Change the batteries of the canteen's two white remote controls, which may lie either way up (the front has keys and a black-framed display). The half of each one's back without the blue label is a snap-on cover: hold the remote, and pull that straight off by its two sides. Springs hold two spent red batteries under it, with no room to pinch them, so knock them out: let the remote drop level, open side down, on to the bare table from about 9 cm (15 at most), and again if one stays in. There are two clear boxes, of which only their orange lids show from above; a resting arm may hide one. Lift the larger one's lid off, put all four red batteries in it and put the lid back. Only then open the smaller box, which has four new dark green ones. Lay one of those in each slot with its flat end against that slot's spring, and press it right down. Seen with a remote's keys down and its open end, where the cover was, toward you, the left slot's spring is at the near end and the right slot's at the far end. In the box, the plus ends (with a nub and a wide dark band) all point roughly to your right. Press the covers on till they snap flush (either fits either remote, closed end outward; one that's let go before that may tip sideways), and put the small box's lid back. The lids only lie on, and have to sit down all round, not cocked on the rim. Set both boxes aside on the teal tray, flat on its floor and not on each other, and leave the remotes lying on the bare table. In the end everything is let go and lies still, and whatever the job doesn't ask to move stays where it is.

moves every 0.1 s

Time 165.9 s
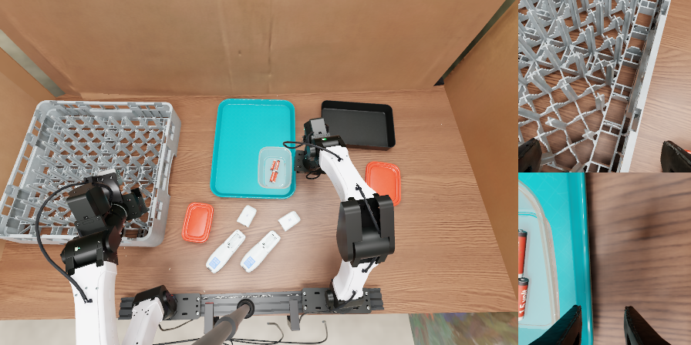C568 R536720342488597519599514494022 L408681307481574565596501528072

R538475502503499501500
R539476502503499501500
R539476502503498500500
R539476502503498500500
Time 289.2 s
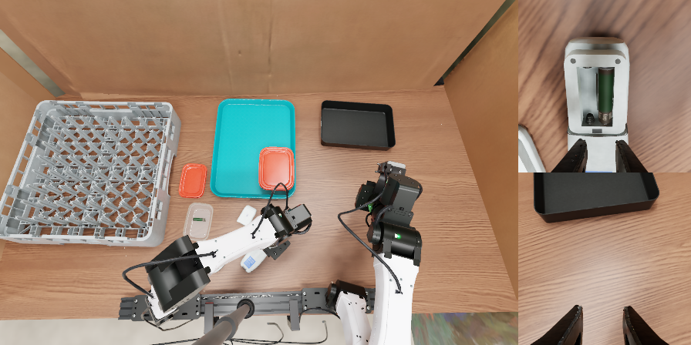C568 R575679314519570569597498475021 L505723280493600495571501429019

L512468504504499494500
L510478502503499494500
L507481501503499495500
L507480501503499495500
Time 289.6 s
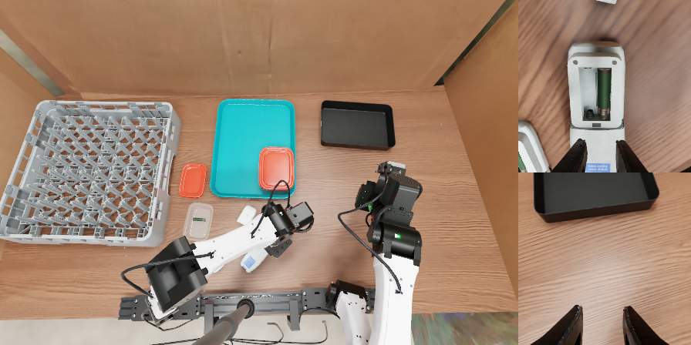C568 R575679314519570569597498475021 L506721280494600495571501429019

L507481501503499495500
L507483501503499495500
L506488500502500497500
L503495499
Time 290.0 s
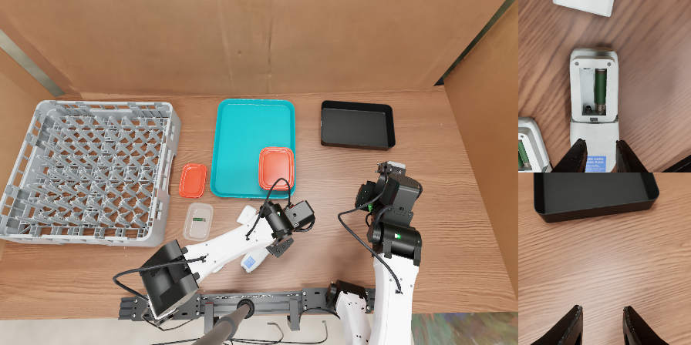C568 R575679314519570569597498475021 L507716281498600498571500430019

hold
hold
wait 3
L486500506500506500500
L472499512500511500500
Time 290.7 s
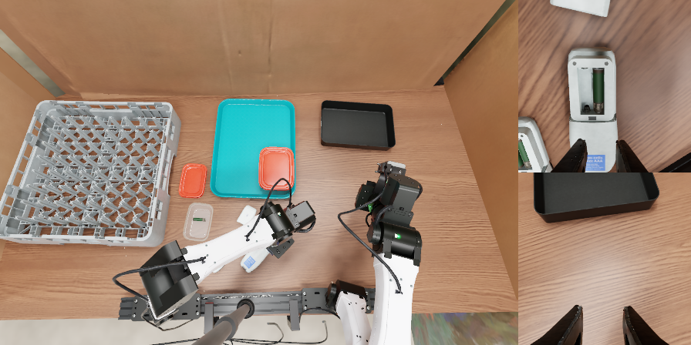C568 R575679314519570569597498475021 L507716280498600498570500429019

L463499514500514500500
L456501517500517501500
L454503517500520501500
L458504515500520501500
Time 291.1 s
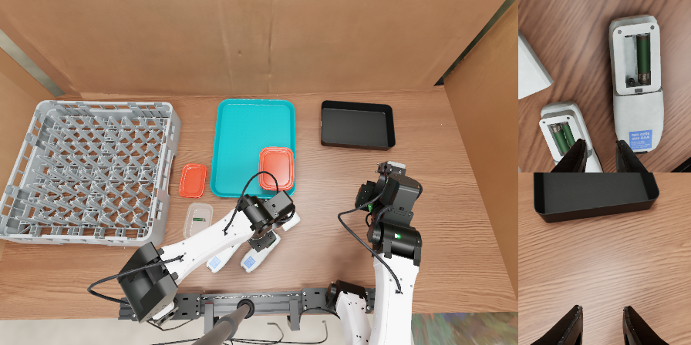C568 R575679314519570569597498475021 L494714285498600498559499419019

L458504515500521501500
L457504515500522501500
L459504514500521501500
L458504514500522501500
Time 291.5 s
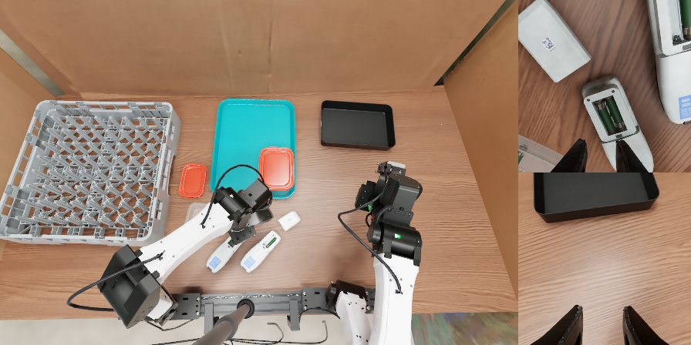C568 R575679314519570569597498475021 L482713290499600498544499410019

L456504514500523501500
L458505513500522501500
L458505513500522501500
L457504513499523501500
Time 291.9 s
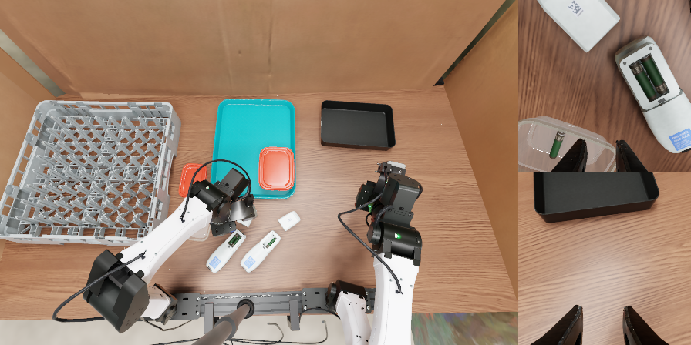C568 R575679314519570569597498475021 L472712294499600499529499404019

L459505512499522501500
L459506510499523501500
L460508507499522501500
L465509506498519501500
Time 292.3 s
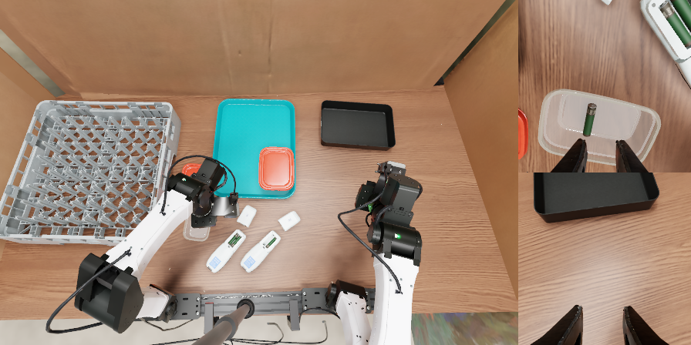C568 R575679314519570569597498475021 L460711299499600499512499401019

L472513505499517501500
L477516503499515500500
L479517501498512501500
L484514498497509501500
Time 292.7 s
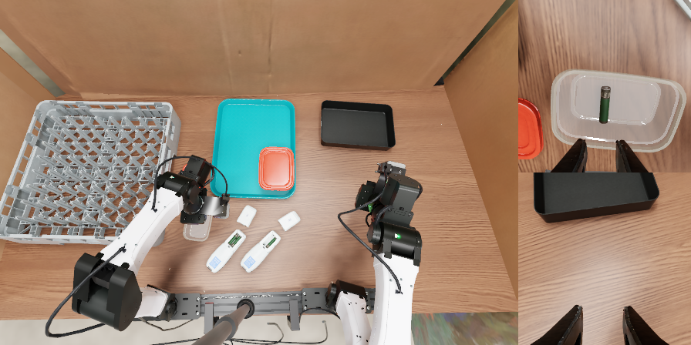C568 R575679314519570569597498475021 L452713301499600500497500400019

L489516497498506501500
L491519496497503501500
L491520495497502501500
L491520495496501501500
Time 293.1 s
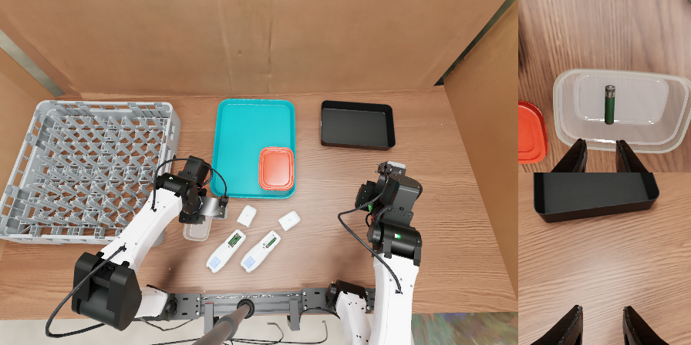C568 R575679314519570569597498475021 L452715302500600502493502400019

L492521494496501501500
L492522494496500501500
L492521494495500501500
L492518493495500501500
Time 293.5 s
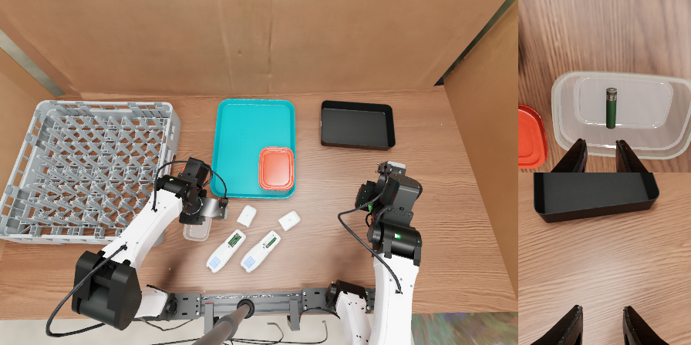C568 R575679314519570569597498475021 L451717302500600503493502400019

L492516494495500501500
L493516493495500501500
L493515493495500501500
L493515493495499501500
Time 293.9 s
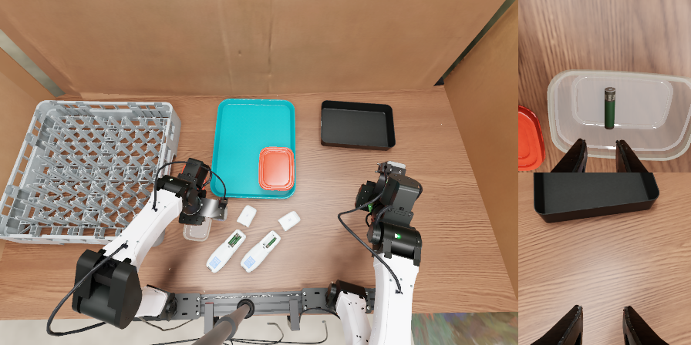C568 R575679314519570569597498475021 L451718302499600501493501400019

L494512494496500501500
L497507497
L499503499
hold
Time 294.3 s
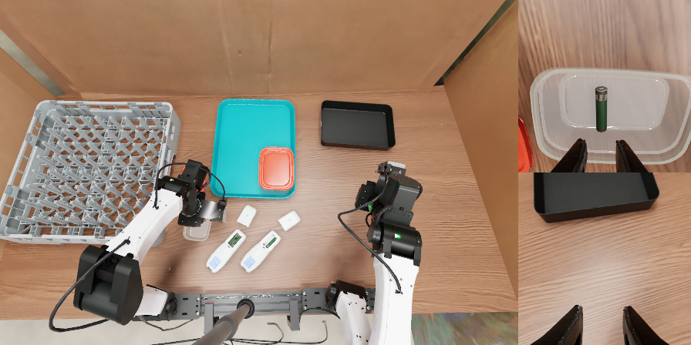C568 R575679314519570569597498475021 L449721301499600498493498400019

hold
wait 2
L500512500
L500521500
L499521497
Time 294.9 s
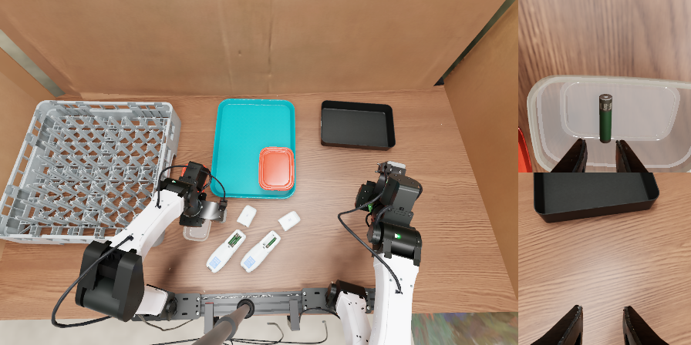C568 R575679314519570569597498475021 L449725301499600499493499400019

L499518497
L500514499
L500514499
L499512498
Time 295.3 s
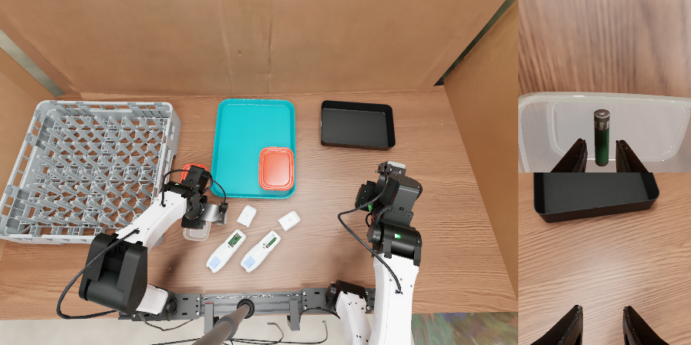C568 R575679314519570569597498475021 L449731301499600499493499400019

L499510499
L499508499
L500508500
L500508499
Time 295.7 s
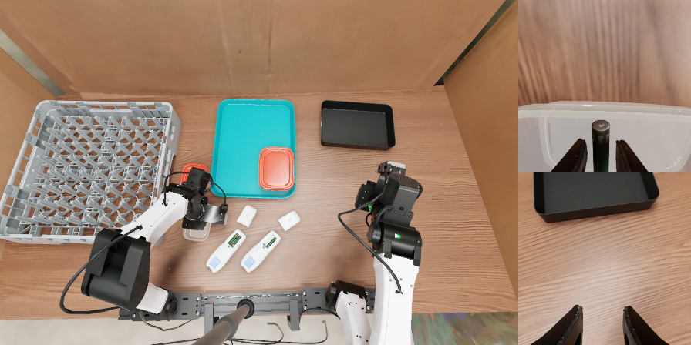C568 R575679314519570569597498475021 L449734301499600499493499400019

L500508499
L500505499
hold
hold
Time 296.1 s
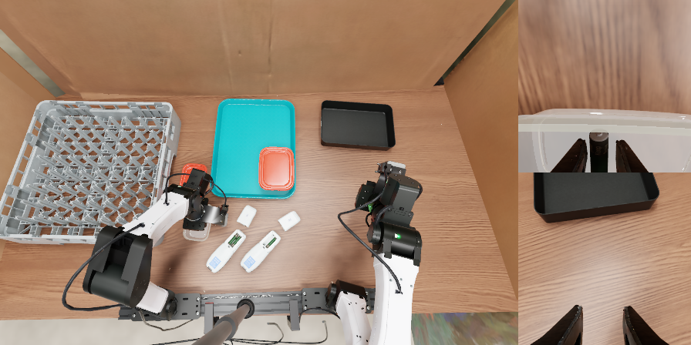C568 R575679314519570569597498475021 L449735300499600498493498400019

hold
hold
L500500500500500500480
L500500500500500500480
L500500500500500500491
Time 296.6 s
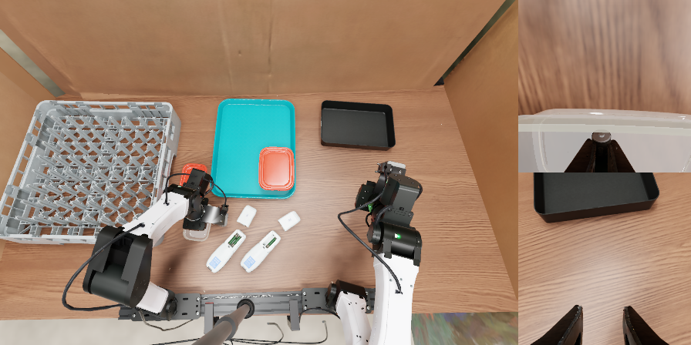C568 R575679314519570569597498475021 L449735300499600498493498400010

L500500500500500500492
L500500500500500500492
L502492507503500499492
L505485513505500498492
L505479513505500498492
L504473513505500498492
L512460510506497497492
L521449508507495496492
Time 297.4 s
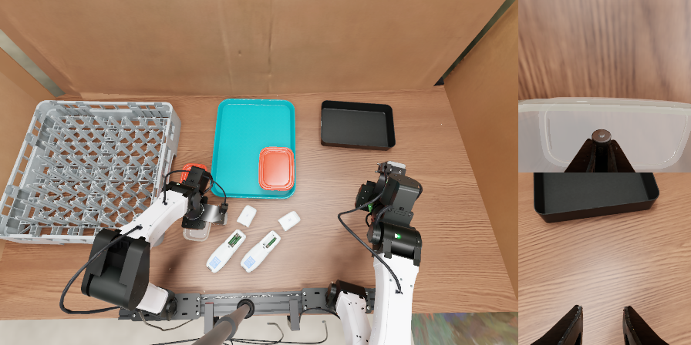C568 R575679314519570569597498475021 L449730300499600497494497400010

L533451506509489493492
L544459503509485491492
L536471499506486492492
L538477496504483491492
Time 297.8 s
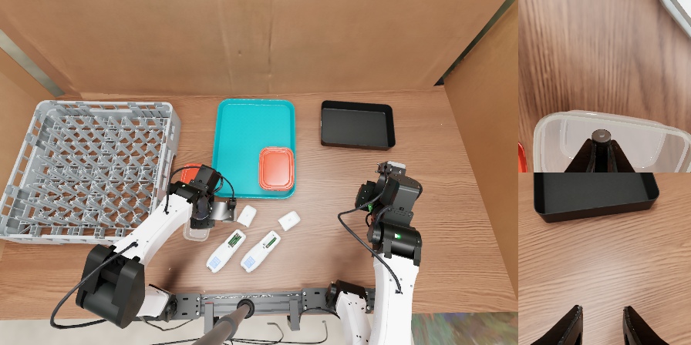C568 R575679314519570569597498475021 L458722300503600503504502400010

L542479495505481490492
L542479495505482489492
L544479494505480488492
L546480493505478488492
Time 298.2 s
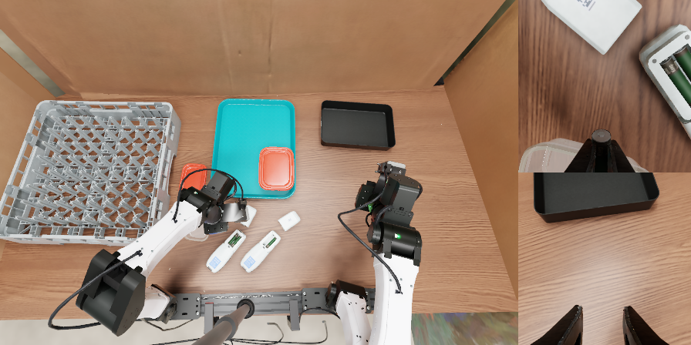C568 R575679314519570569597498475021 L469720297508599506519504402010

L543482492504480489492
L543482491504479489492
L544482490504478489492
L540482491504480490492
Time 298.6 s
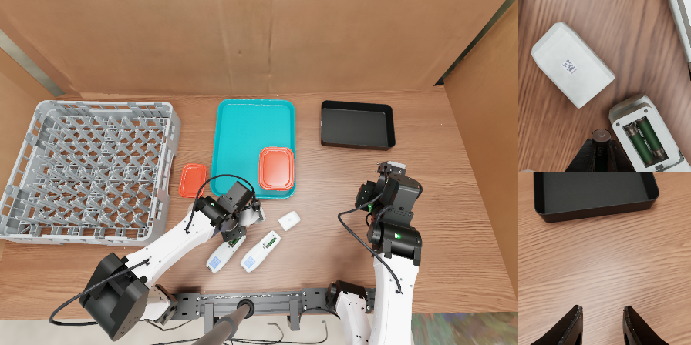C568 R575679314519570569597498475021 L481719294514599510533505406010

L540482492504478490492
L542481493504477489492
L539481495504479490492
L540482496505478490492
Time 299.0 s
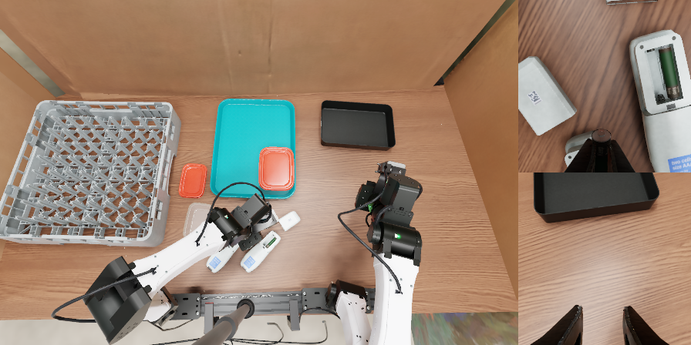C568 R575679314519570569597498475021 L492718289519597513549502413010

L540484498505479491492
L536486498504481492492
L530493500504483493492
L526495502504485494492
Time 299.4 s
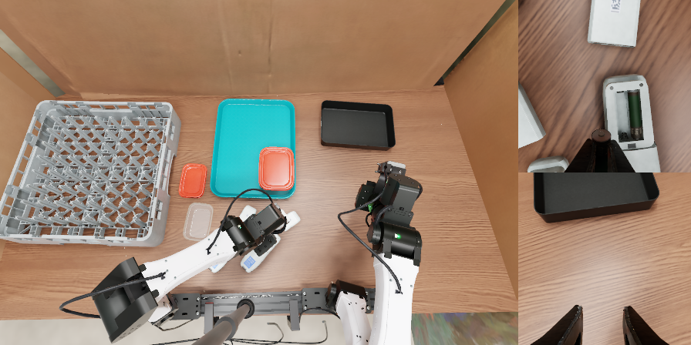C568 R575679314519570569597498475021 L503718287523595520564500423010

L522497501504488495492
L516495502503491497492
L512496504503494497492
L510497504504496497492
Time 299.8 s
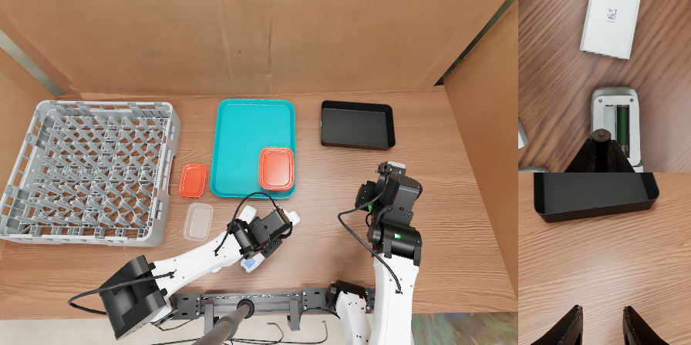C568 R575679314519570569597498475021 L506720287524595522569499428010

L510499504504497498492
L506502501503498499492
L504506499
L503507498
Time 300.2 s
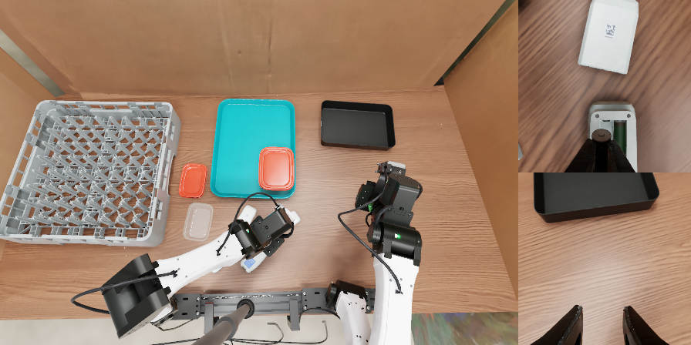C568 R575679314519570569597498475021 L508721288526594524570499429010

L501506498
L501503498
L501500499
L502499499
L502499499
